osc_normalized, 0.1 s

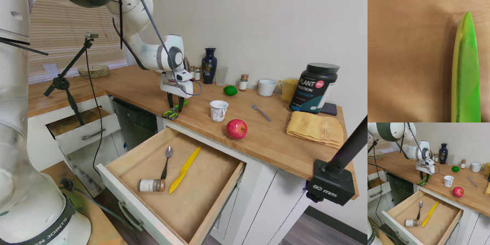R 605 115 15, -2 -1 -100, -5 -100 1, 50. Camera 72 -375 376, 66 54 -53, 63 -78 -1

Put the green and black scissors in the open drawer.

[0.000, 0.000, 0.000, 0.000, 0.000, 0.000, -0.26]
